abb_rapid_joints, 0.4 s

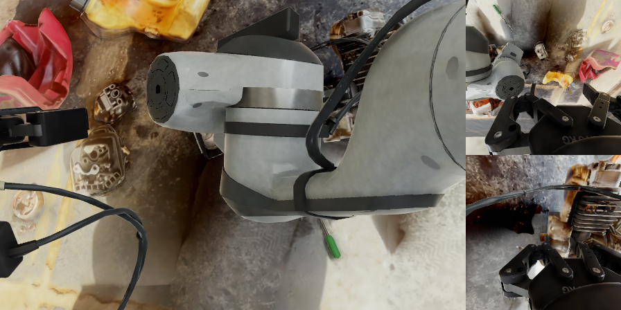R joints 27 43 29 -94 -55 111 -105, 494 115 80, 31 -42 -85, 5 -89 46, 41. L joints 3 -63 8 -160 5 125 7, 349 364 402, 46 2 -89, -1 100 1, 88. Camera 153 19 855, 31 29 -90, 8 -96 -28
T_ROB_R: MoveAbsJ [26.7,42.9,28.7,-94.0,-54.6,111.2,-105.0], vmax, fine, tool0;
T_ROB_R: g_MoveTo 41.2;
T_ROB_L: MoveAbsJ [2.8,-62.6,8.0,-160.3,5.1,125.2,6.7], vmax, fine, tool0;
T_ROB_L: g_MoveTo 87.6;

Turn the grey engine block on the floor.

T_ROB_R: MoveAbsJ [23.8,37.9,29.7,-103.0,-58.6,118.4,-109.0], vmax, fine, tool0;
T_ROB_R: g_MoveTo 1.3;
